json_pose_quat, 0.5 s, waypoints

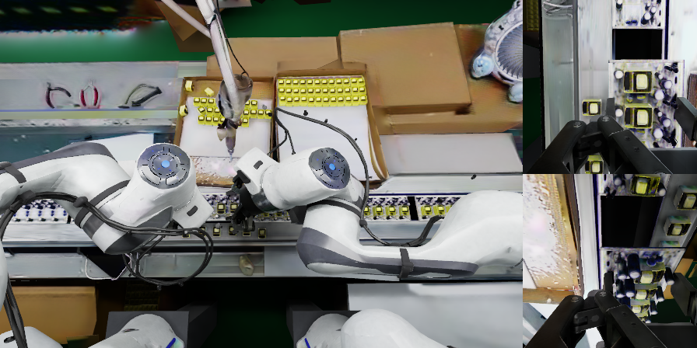R 326 25 58, 0 53 -85, -100 -2 -1, 58. L 324 165 56, 1 25 -97, 100 2 1, 58. Camera 191 -54 762, 29 1 -96, 0 -100 -1
{"right": {"position": [0.326, 0.025, 0.058], "rotation": [0.198, -0.687, 0.672, 0.193], "gripper": 0.058}, "left": {"position": [0.324, 0.165, 0.056], "rotation": [0.087, -0.693, -0.710, -0.093], "gripper": 0.058}}

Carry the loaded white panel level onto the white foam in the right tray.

{"right": {"position": [0.339, -0.154, 0.076], "rotation": [0.193, -0.684, 0.676, 0.197], "gripper": 0.018}, "left": {"position": [0.337, -0.013, 0.075], "rotation": [0.090, -0.696, -0.707, -0.086], "gripper": 0.018}}
